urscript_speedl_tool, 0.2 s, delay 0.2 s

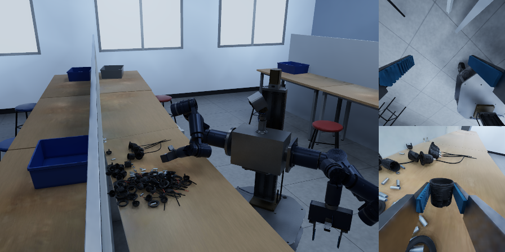R -132 794 1656, -48 47 74, 81 -9 58, 36. L 579 910 1071, -4 99 -10, -87 2 50, 92. Base. Head -58 32. Camera 871, 0 34 94, 100 0 0

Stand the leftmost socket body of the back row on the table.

speedl(in_tool([-0.009, 0.051, 0.001, -0.13, 0.22, 0.16]), a=5) # right
rq_move(185) # right
speedl(in_tool([0.000, 0.000, 0.000, 0.00, 0.00, 0.00]), a=5) # left
rq_move(1) # left
set_base([0.000, 0.000, 0.00])
set_head([0.00, 0.00])
